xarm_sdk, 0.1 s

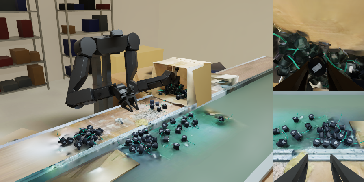R 466 -165 127, 85 0 -53, 0 -100 0, 42. L 279 463 105, -12 78 -61, 99 14 -2, 33. Camera 1408 -997 700, -70 63 -34, 67 74 0
right.set_servo_cartesian([466.1, -165.4, 126.8, 179.5, -57.8, 0.4])
right.set_gripper_position(354)
left.set_servo_cartesian([278.7, 462.7, 104.8, -178.0, -52.1, 96.5])
left.set_gripper_position(279)

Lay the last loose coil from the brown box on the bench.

right.set_servo_cartesian([466.2, -165.6, 126.8, 179.4, -57.8, 0.5])
right.set_gripper_position(358)
left.set_servo_cartesian([277.4, 424.2, 105.3, -179.6, -51.6, 90.9])
left.set_gripper_position(231)
